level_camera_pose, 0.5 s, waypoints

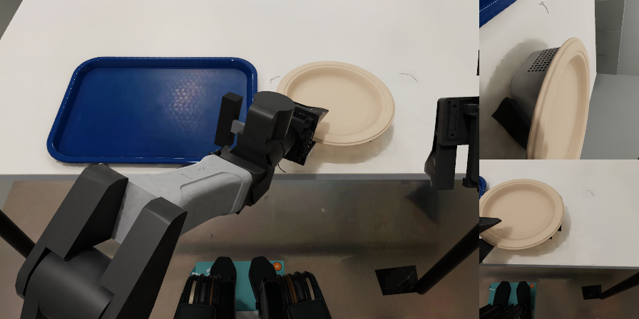R 272 411 284, 0 66 75, 100 -2 2, 73. L 136 538 466, 43 39 81, 19 -92 34, 52. Camera 625, -1 81 59, 100 1 0
R568603321500566575600498502073 L534634367543539581519408534052

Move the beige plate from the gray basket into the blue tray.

L535640368542544580521410538051
